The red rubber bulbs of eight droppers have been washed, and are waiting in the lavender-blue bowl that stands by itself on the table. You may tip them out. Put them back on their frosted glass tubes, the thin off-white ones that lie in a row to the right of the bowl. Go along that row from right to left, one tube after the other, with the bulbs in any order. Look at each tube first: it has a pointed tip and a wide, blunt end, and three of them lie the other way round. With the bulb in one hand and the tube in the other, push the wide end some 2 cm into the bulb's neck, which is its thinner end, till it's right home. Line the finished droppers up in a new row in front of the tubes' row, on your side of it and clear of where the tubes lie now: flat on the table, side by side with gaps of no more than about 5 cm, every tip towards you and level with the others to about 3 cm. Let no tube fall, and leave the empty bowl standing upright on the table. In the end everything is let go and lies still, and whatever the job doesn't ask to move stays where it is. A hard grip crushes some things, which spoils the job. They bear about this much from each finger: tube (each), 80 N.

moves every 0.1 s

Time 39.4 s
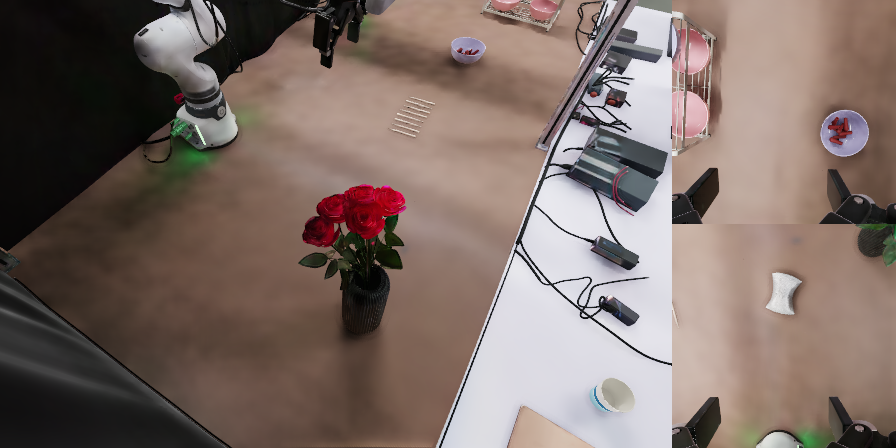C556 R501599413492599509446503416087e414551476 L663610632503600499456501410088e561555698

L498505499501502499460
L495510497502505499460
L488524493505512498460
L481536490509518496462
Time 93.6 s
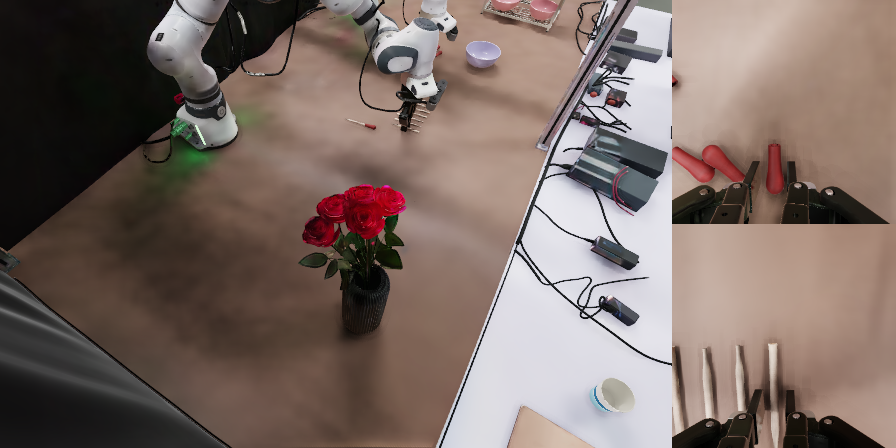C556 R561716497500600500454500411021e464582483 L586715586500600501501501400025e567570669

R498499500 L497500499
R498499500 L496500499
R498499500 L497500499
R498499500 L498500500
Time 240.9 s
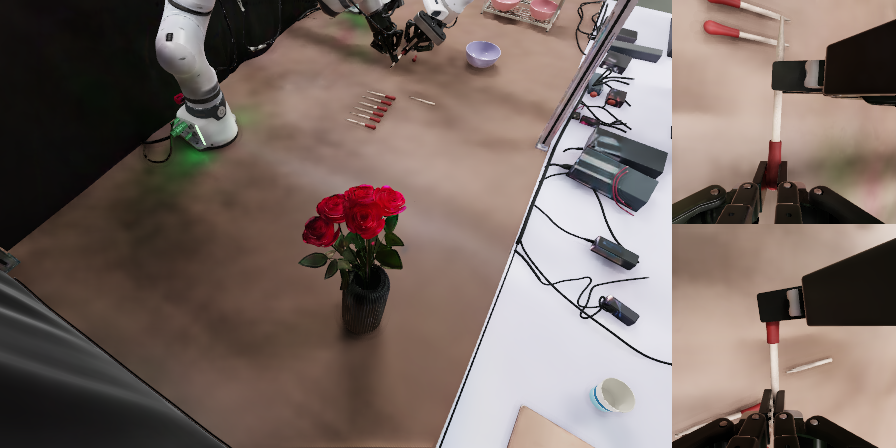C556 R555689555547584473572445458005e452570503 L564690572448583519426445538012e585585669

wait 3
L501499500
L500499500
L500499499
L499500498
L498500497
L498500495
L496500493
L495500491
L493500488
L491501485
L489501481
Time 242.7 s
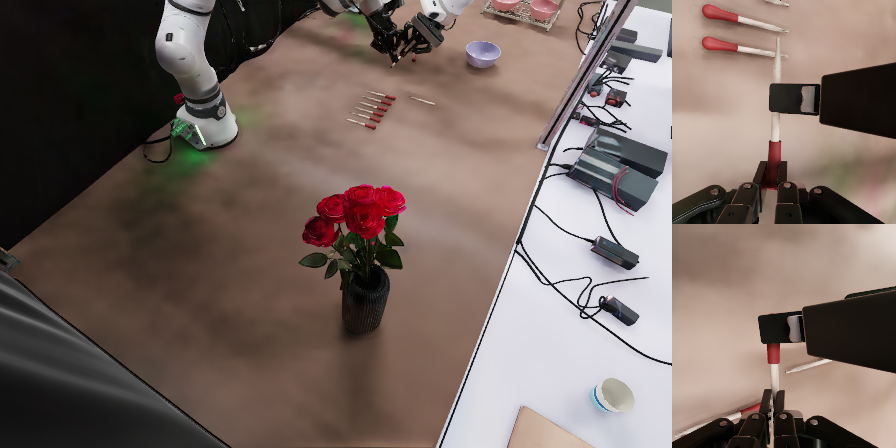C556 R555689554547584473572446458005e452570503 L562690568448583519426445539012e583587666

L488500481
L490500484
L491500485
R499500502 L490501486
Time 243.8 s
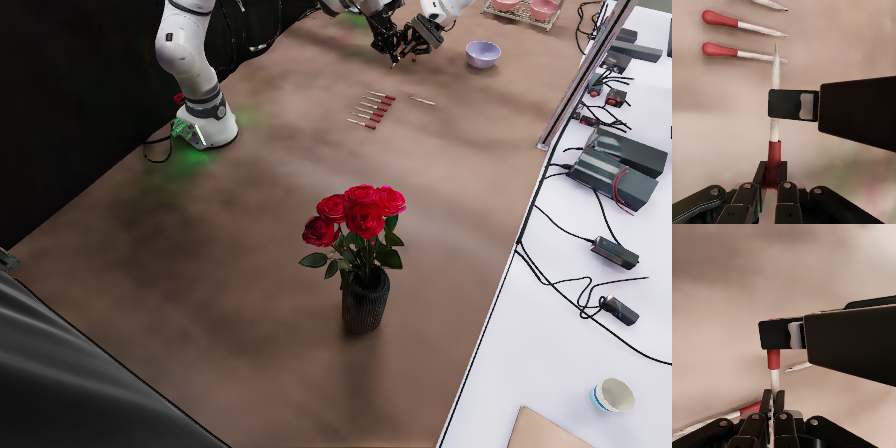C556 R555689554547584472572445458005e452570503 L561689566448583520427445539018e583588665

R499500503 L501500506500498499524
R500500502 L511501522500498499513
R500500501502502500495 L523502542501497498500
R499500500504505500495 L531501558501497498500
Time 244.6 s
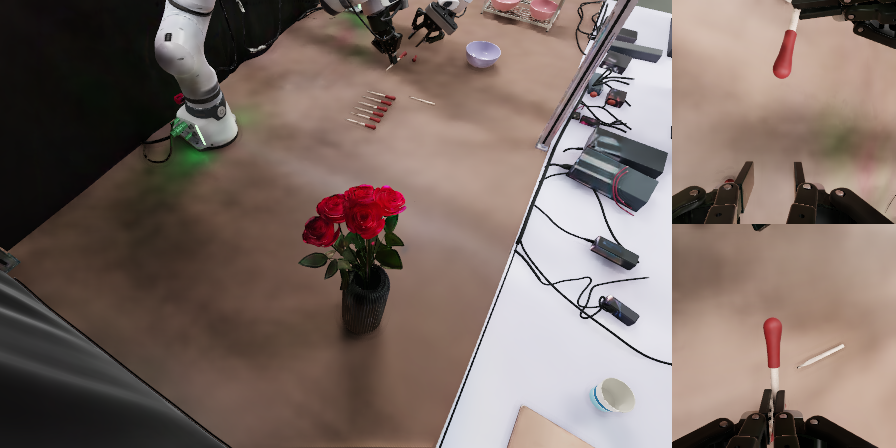C556 R553691554539589477559456432005e452570501 L574688587447583518422444527036e585577679

R484504495532558506495 L506502527515469484500
R483507495531562508495 L502503516519462481500
R481515496527564509495 L502504511522454479500
R481521498525564511495 L504504509523448477500
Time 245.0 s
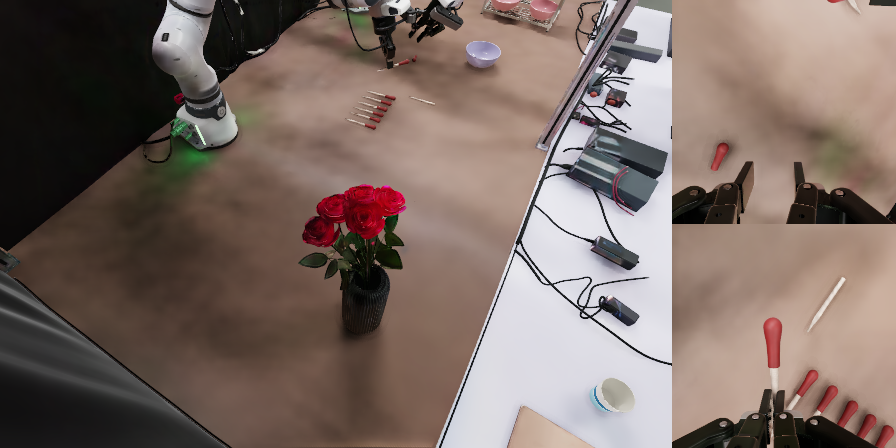C556 R549694551521597486508485402005e453571498 L575688591453587516412455483036e579570682

R482531500520558512495 L506503508523443476500
R485538501517552512495 L507502508522440476500
R490541502512538510495 L507502509521438477500
R495541503508527507495 L507503509519437477500
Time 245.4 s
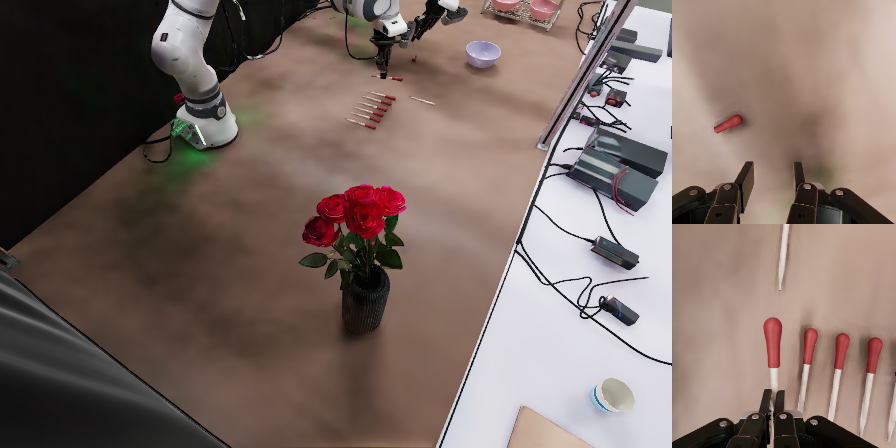C556 R545704550507600495463498407005e457574496 L576688591464592513434484426036e570565681

R497536504505517505495 L507506509517436478500
R499530505504511503495 L507509509515435479500
R499521506502507502495 L507511510513435480500
R500514506501506501495 L508513510511434481500
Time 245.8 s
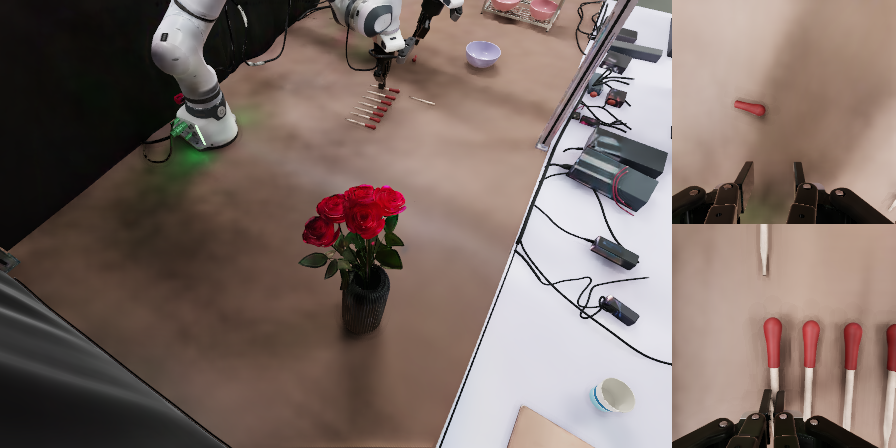C556 R544714550504600497456499410005e462580496 L576691592475596508495507400036e563561682

R500507505501505501495 L508515510509434481500
R501503504500505500495 L509515510507434481500
R501501503500504500495 L509515510506438482500
R501501502500504500495 L510515511504442483500
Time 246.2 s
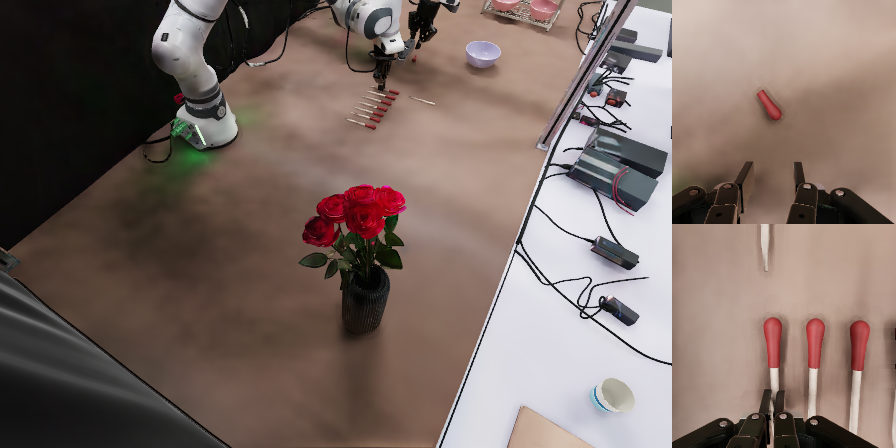C556 R544715551504600498456500410005e462581496 L577696592485599503561512421036e558560681

R500501502500504500516 L510514510503450485500
R500501502500504500516 L510514510501456487500
R500501501500504500516 L509512509500465489500
R500501501500504500505 L508511508500471490500
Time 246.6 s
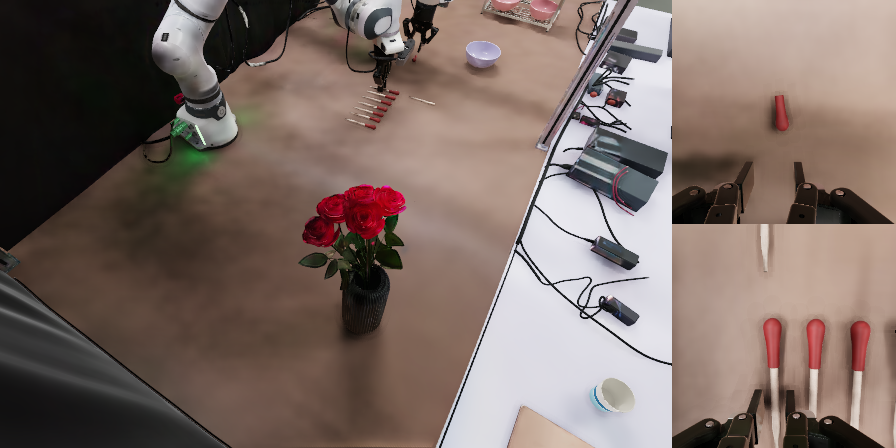C556 R544716551504600498455500411021e462581497 L578700593493600501590507457036e556559680

R499494502500504501500 L507508507500480492500
R499486502 L506506506500487493500
R501474500 L506504505499494494500
R501464497 L506503505499497494500e491498499
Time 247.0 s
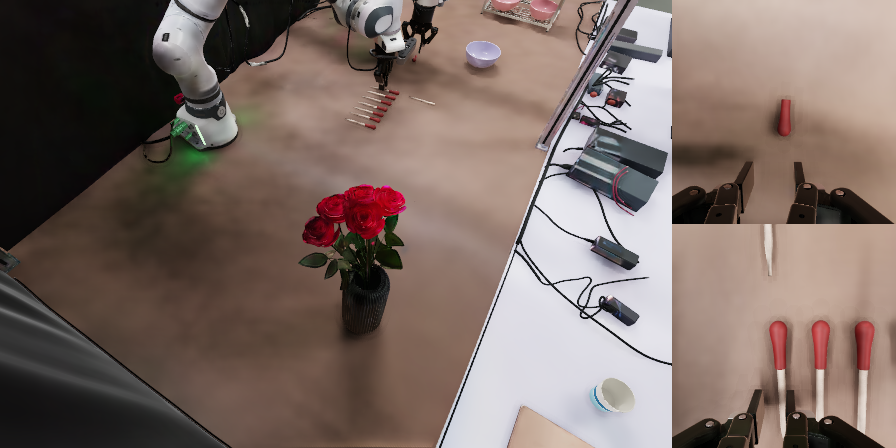C556 R546714552505600498452501412021e462580497 L578701593495600500596504471036e555559680

R510461490 L506502505500499495500e491498499
R518461484500499503500 L504501505500500495500
R529471478500497504500 L502500504500500496500
R538482474501497504500 L502499503499500497500
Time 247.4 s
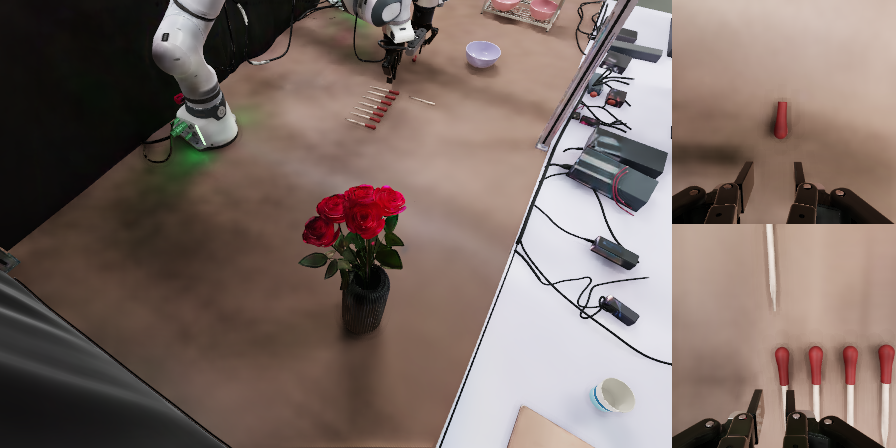C556 R553704548505600497451500413021e461579497 L579702593497600500596503471036e554560679

R544491473502497504500 L503499504500500497500
R548500476503497505500 L503499505
R547505479503497505500 L502499504
R545506483503497505500 L501499502
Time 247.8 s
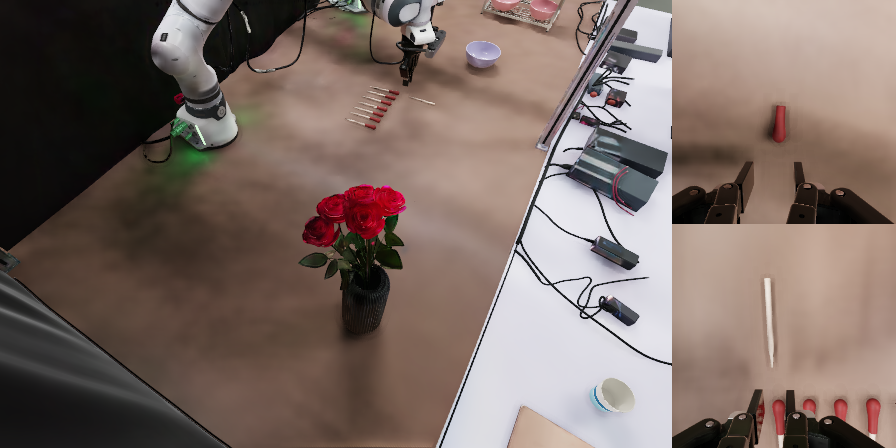C556 R567702539504600497452499413021e466585494 L579702595499600500596501471036e553559679

R532505490503497505500
R520503495503498504500
R509500500503498503500
R502498502502497503500
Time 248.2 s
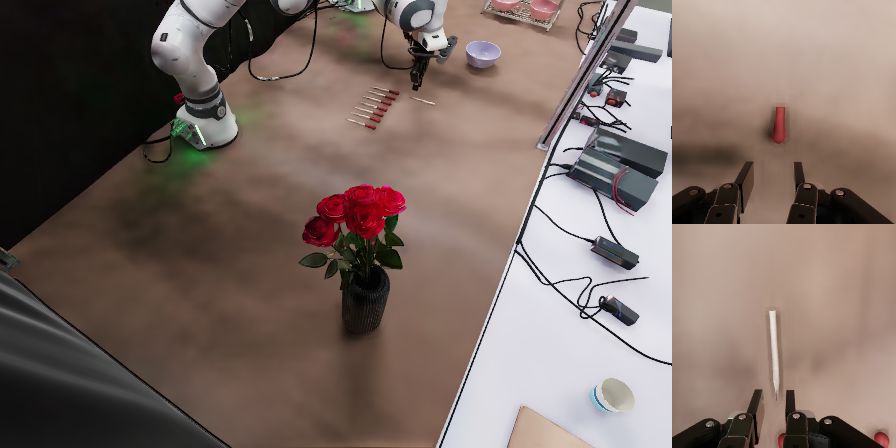C556 R574704537502600498451500413021e470592494 L579702595500600500596500471036e553559680

R499496502502497503500
R498495502502497503500
R498495502502497503500
R498496501501498502500
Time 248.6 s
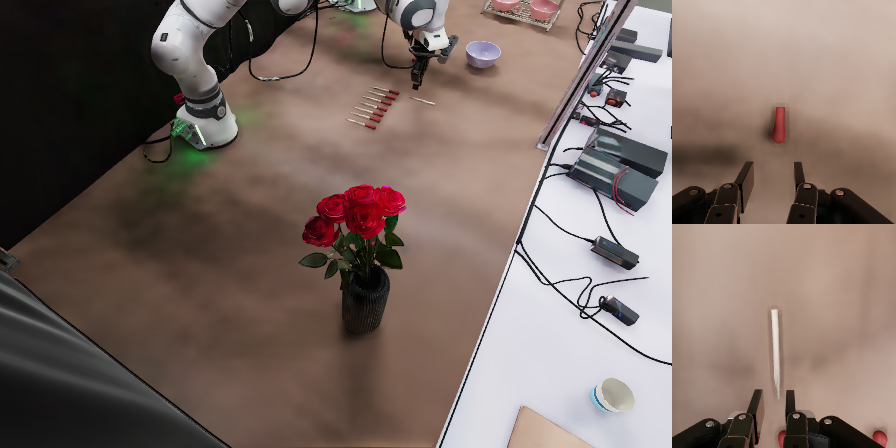C556 R574703537501600499453499412021e470593494 L579702595500600500596500471036e553559680

R499498501
hold
hold
hold
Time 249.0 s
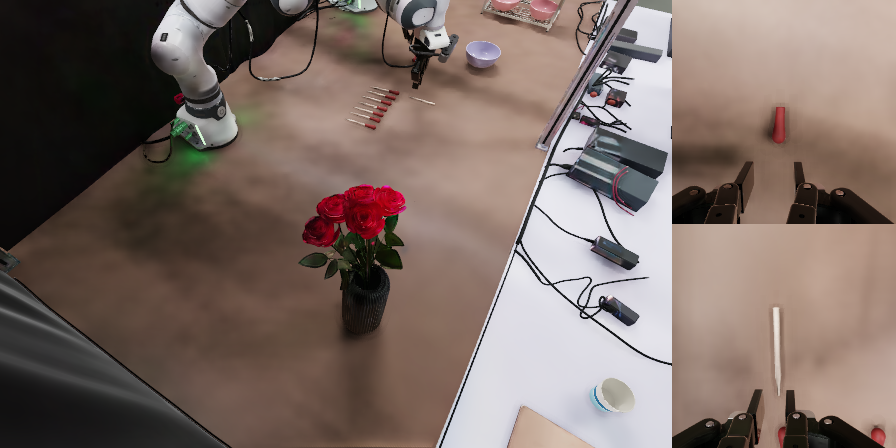C556 R574703538500600499454499411021e470593494 L579702595500600500596500471036e553559680

hold
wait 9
R503502498 L501503502
R506503496 L502504504500502500500
R512508493 L504508509499503500500
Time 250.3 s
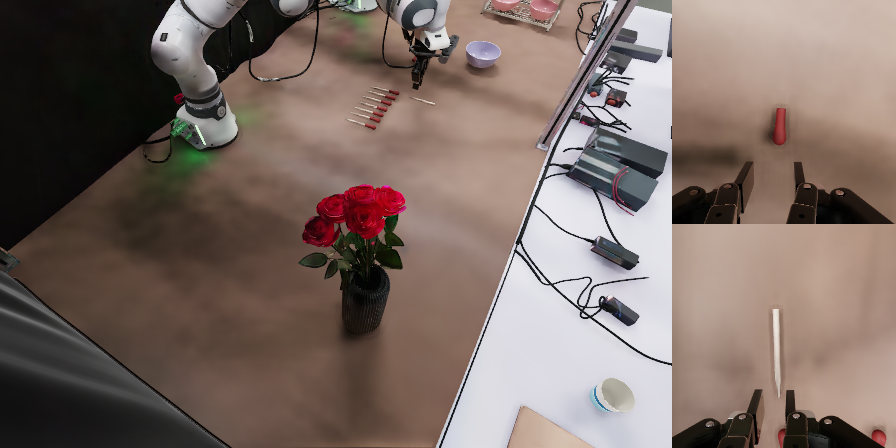C556 R574703537500600500453500412021e471594494 L579702595500600501596500471036e553559679

R517512490 L506512513499505500500
R518518490 L507517515499505500500
R518522490 L507521515499506500500
R513524493 L505522511499505500500
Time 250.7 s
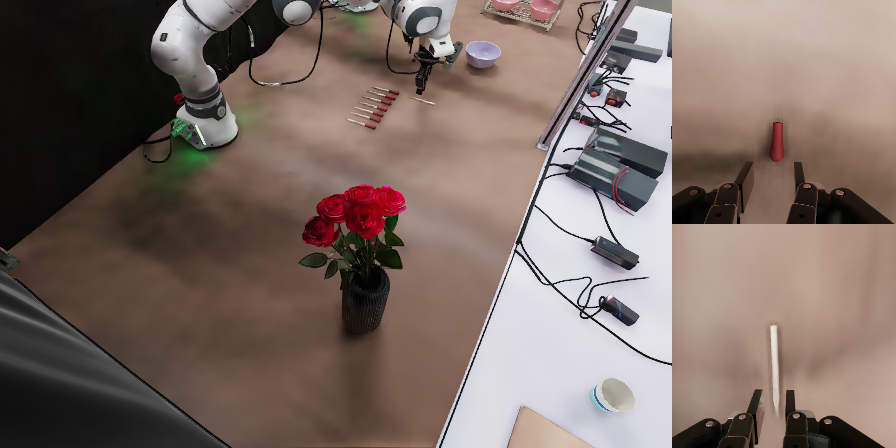C556 R578708535499600501453501412021e473599494 L581707598500600500595500469036e555560678

R509523496 L503522507499504501500
R507518498 L502519504499503501500
R506514499 L502516502
R507509499498499498500 L503511501
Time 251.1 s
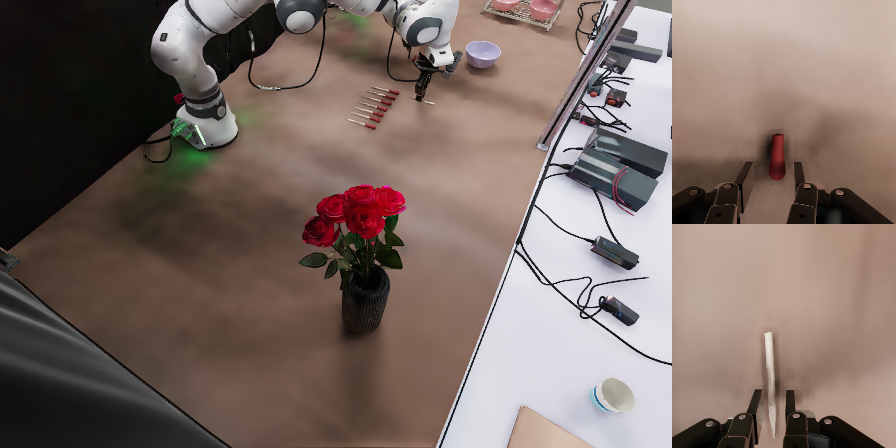C556 R578714534497600502453500412021e475603493 L580713600499600501595501468036e557562675

R507506499498499497500 L503507501
R507505499498498497500 L503504500
R507504499497499497500 L503503500
R507504499497499497500 L503502500
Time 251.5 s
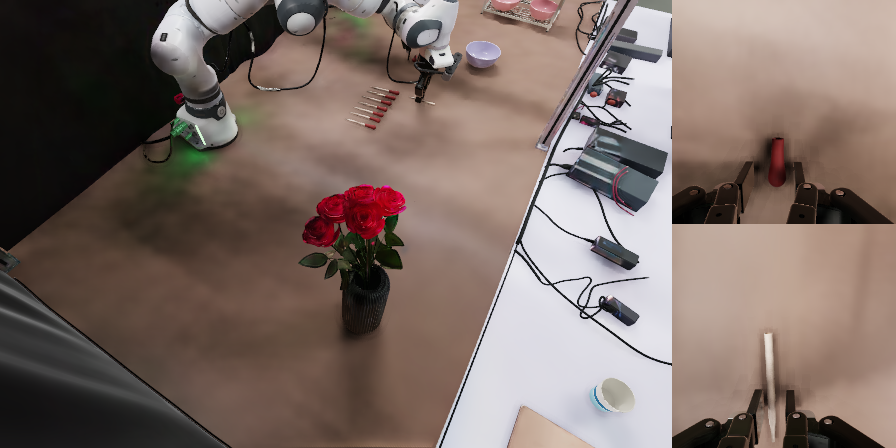C556 R578715534497600502453501412021e475604494 L580715600499600500595501467036e558563674

R507504499497499497500 L503503500
R507504499497499497500 L503502500
R507503499497499497500 L503502499
R507502498497499497500 L503501499e496500498
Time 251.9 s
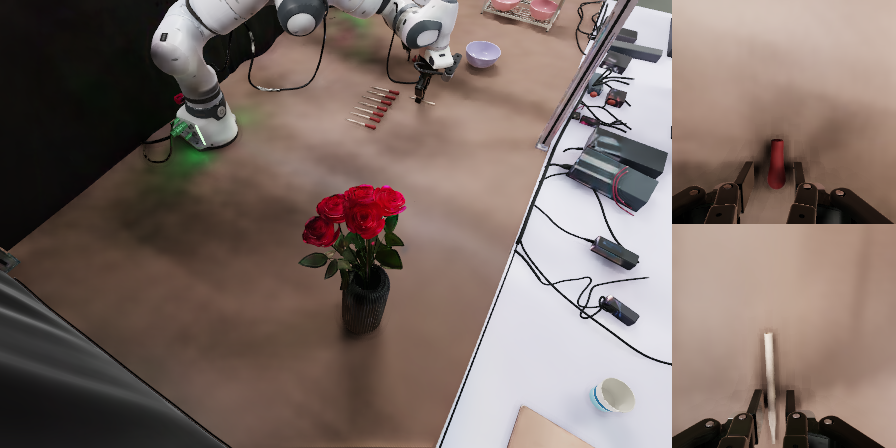C556 R578716534497600502453500412021e475605494 L581715600499600500594501467036e558563674

R508502498497499497500 L503500499e496500498
R507501498497499497500 L502500499
R506501499498499497500 L500499498
R504501500 L499499498
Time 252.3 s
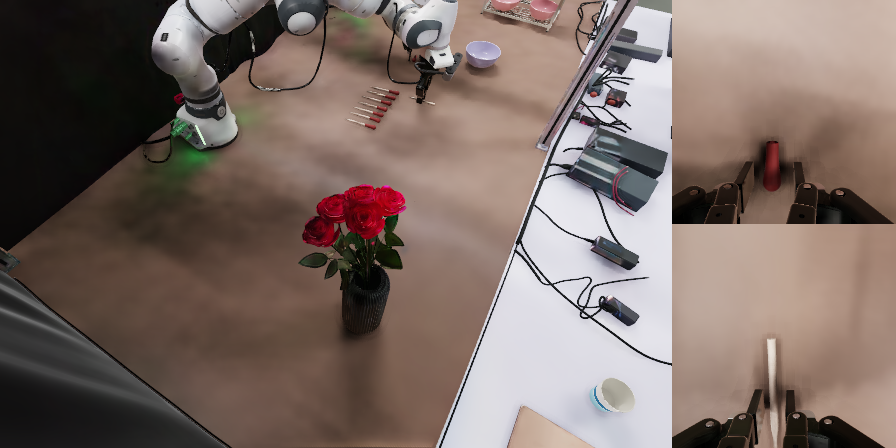C556 R579716534499600501454500411021e475605495 L581715600500600500594500466036e557563674

R502501499
R501501498
R501500497
R500500497
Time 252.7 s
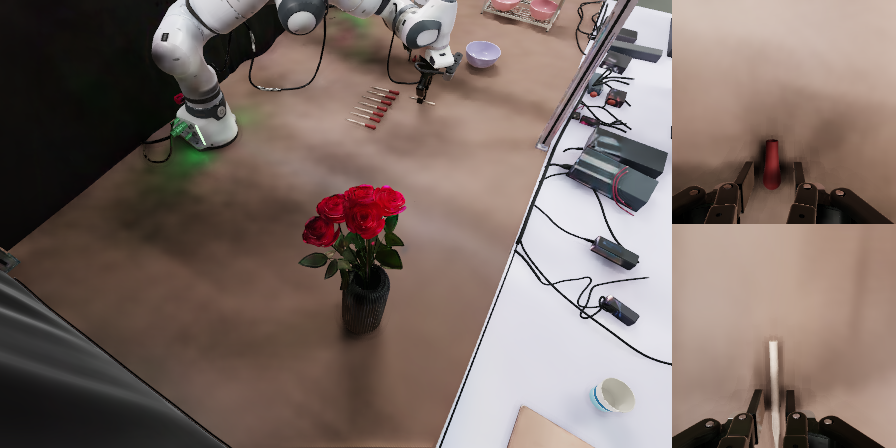C556 R580716534500600500454500411021e475605495 L581715600500600500594500466036e557564673

hold
hold
hold
hold
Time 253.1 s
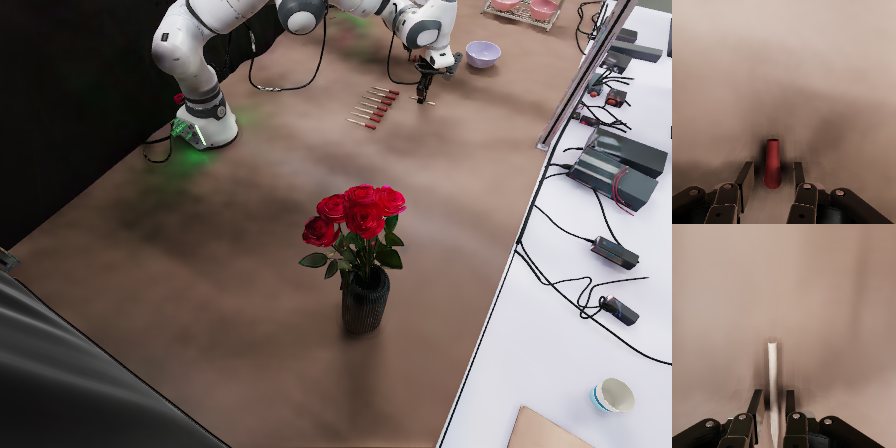C556 R580716534500600500454500411021e475605495 L581715600499600500594500466036e557564673

R499500500500500500479 L500499501500500500464
R499500500500500500479 L500500501500500500464
R499500500500500500480 L500500501500500500467
R499500501500501500495 L500499501500500500482
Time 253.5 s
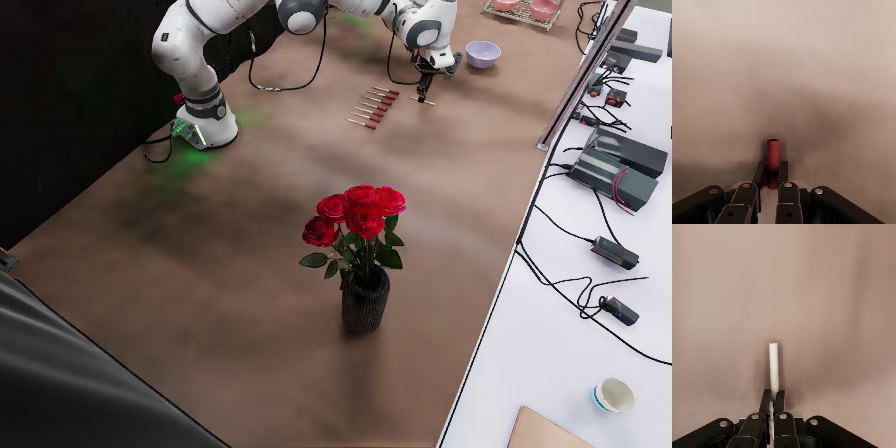C556 R580716534500600500454500411005e475605495 L581715600499600500594500466013e557564673

R499500501500501500495 L500500501500500500487
R499500501500501501495 L500499501500500500488
L500500501500500500488
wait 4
R499495501 L500495500
R499490500 L500490500
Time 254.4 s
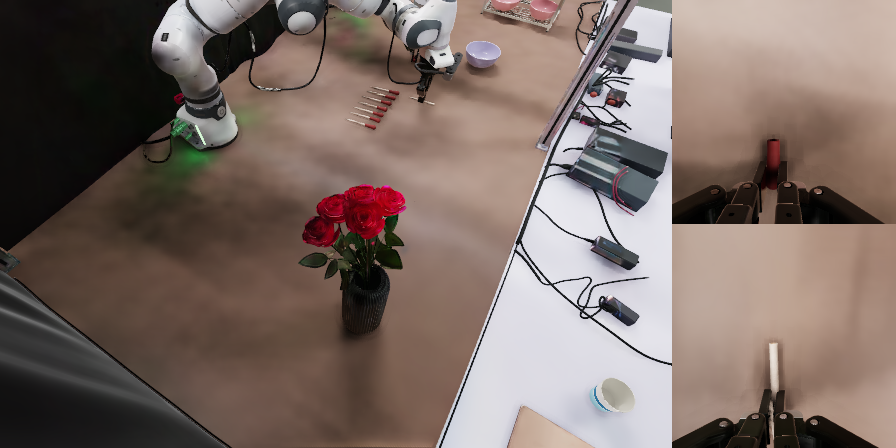C556 R580716534500600499454499411005e475605495 L581715600499600500594501466012e557563674

R500476500500500500495 L500476500
R499464500 L500464501500501500490
R497452500498497497495 L498452502502507503490
R493444499496495495495 L496445502503511506490
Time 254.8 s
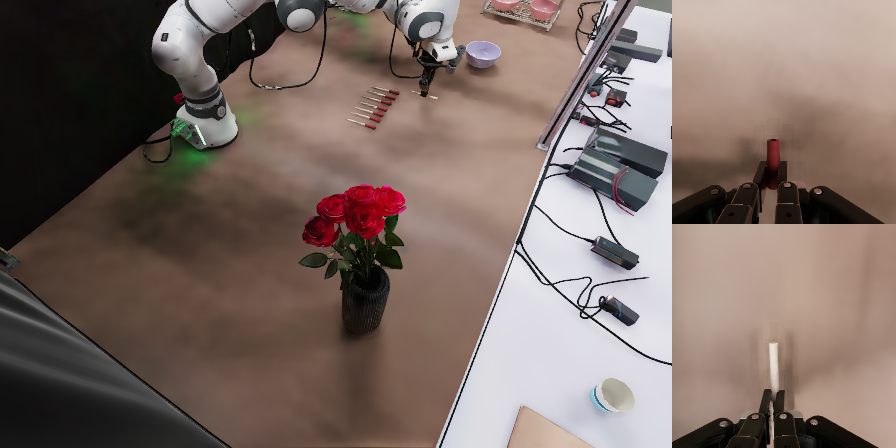C556 R582709535502600500454501411005e474602495 L581708599498600500593502463012e555560678

R488442500492490490495 L495444501504520513490
R481444499488486486495 L497446499504526518490
R475455501484482483495 L498458497502535523490
R470466501482480482495 L499470494500541525490
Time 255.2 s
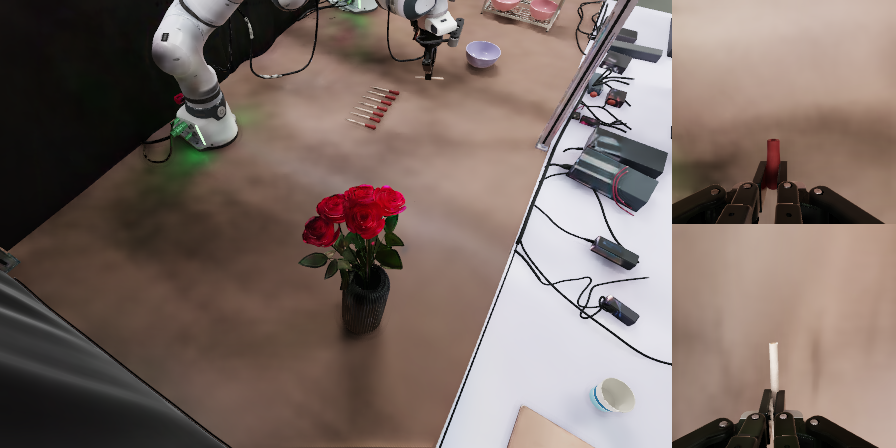C556 R582694538517598491467498406005e468590497 L579692600481598506576519437012e554557684

R466480500479477482495 L498485490495549528490
R465489498477475482495 L496496486491554531490
R465493498477474486495 L495504483486556531490
R465494499478473489495 L496507481482557531490
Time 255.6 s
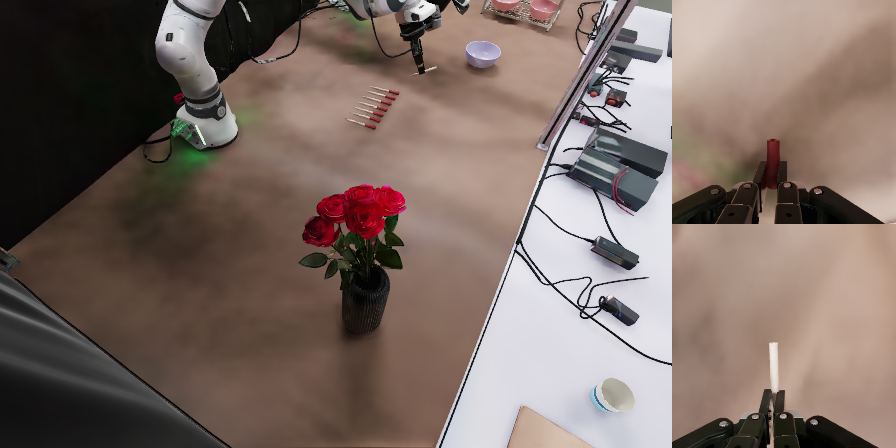C556 R576692542538590477491479403005e461579502 L578688599459590514522525406012e561561680

R467492499480473495495 L496507481477556527490
R469490499482474499495 L497504481473556523490
R471489498483474503495 L497501483470555518490
R472488498484473506495 L498498486469555515490
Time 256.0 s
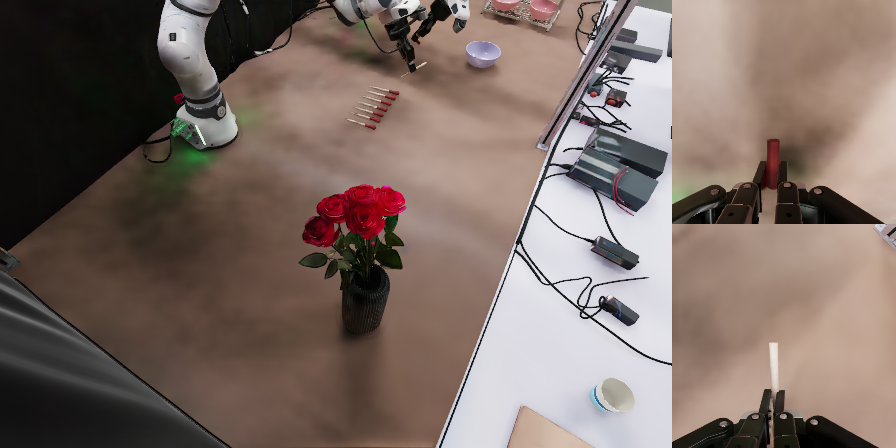C556 R569692546546585473516462409005e456575505 L575690594448584516461493408012e571568676

R472489498484472508495 L499497489469555513490
R471490500484472508495 L501497492468556511490
R470491501483472508495 L504499493468556510490
R469491501483472509495 L505501493468556510490
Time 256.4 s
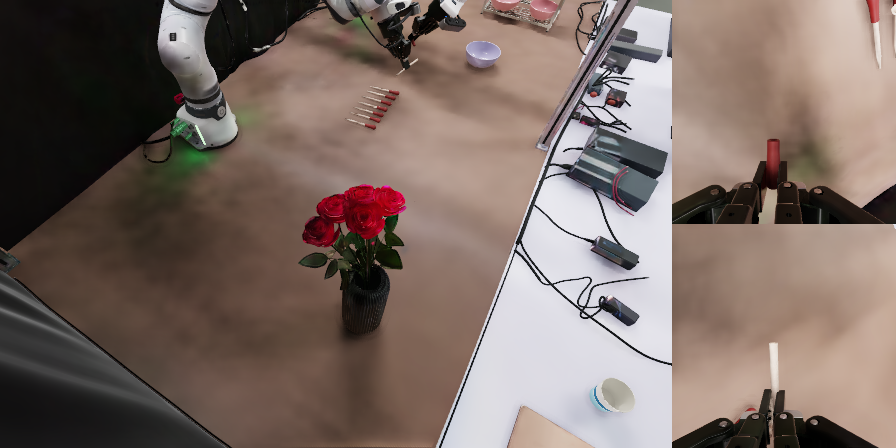C556 R564692550547584474543453423005e454573505 L572689592446583517422459453012e574570677

R470491500483473509495 L506502493470553509490e518512500
R472490498484475508495 L507502492471549508490e518513500
R475490497486478506495 L505502488475543507490
R478491496487481506495 L503502485478538506490
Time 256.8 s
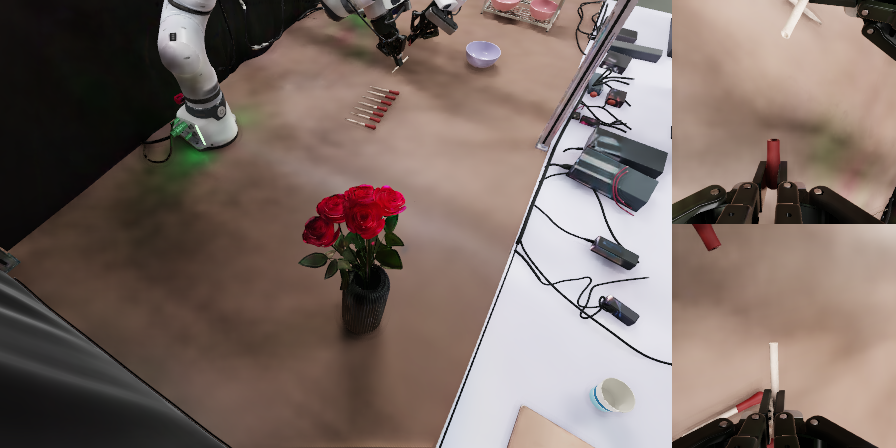C556 R558692553547585474563448442005e452572506 L571689589447583517417445510012e576571677

R482491496489484505495 L499502477482530504490
R485492497490487504495 L496502471486524503490
R489492497493491503495 L494503467491517502490
R492492497494493502495 L493503465494511501490
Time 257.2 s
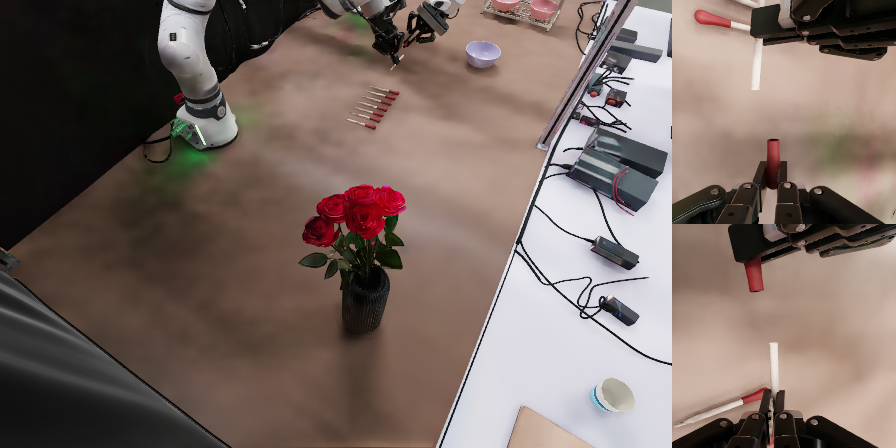C556 R556691556547585474570447453005e452571506 L566689582447583517426445538012e578575674

R494492496495495501495 L496504470497507500490
R495492495496497501495 L499504475499504499490
R496492494496498500495 L505503485501502498490
R497492493497498500495 L509502492502501498490
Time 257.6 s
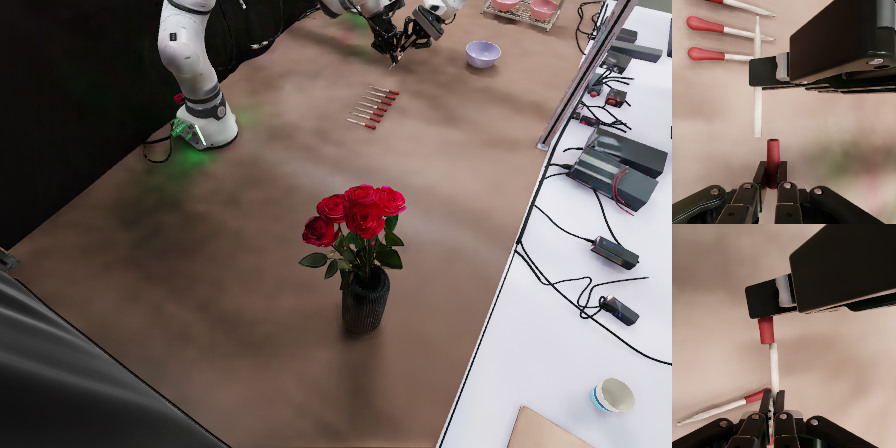C556 R555691557547585474571447455005e452571507 L563689576446583516428445543012e579578670

R498492493497498500495 L511501496502501497490
R498492492497498500495 L512501498502501497490
R498492492497498500495 L511501499502501497490
R498493492497498500495 L511502499502501497490
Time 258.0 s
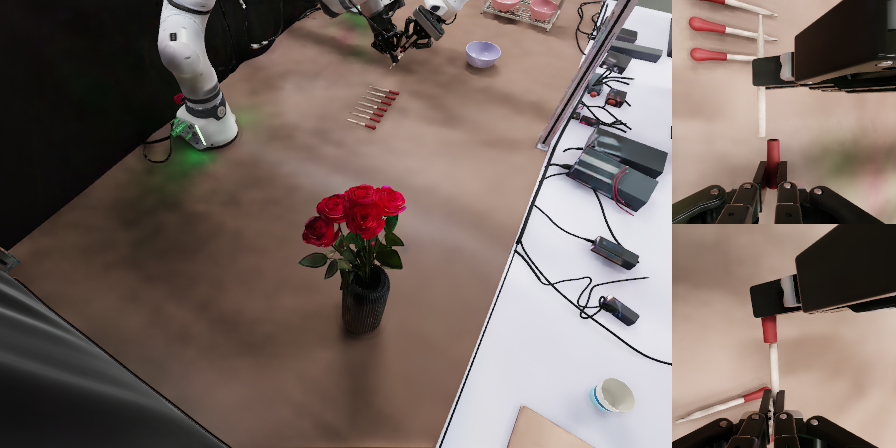C556 R556691556547584473572446456005e451571507 L564689576447583517428445543012e580579670

R497494493 L508501498502500498490
R496497495 L505501498
R495500496 L502501499
R495501498
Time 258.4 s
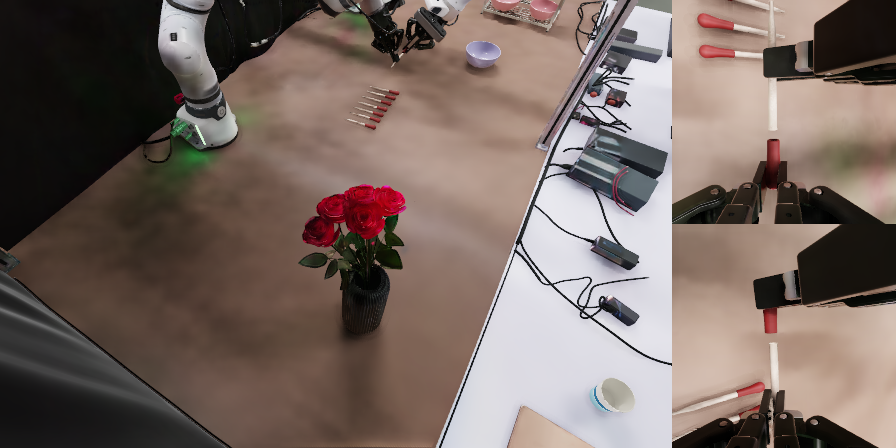C556 R555689555547584472572445458005e450570507 L565690575448583518428446542012e581581669

R496502499
R498501500 L500499502
L500498502
hold
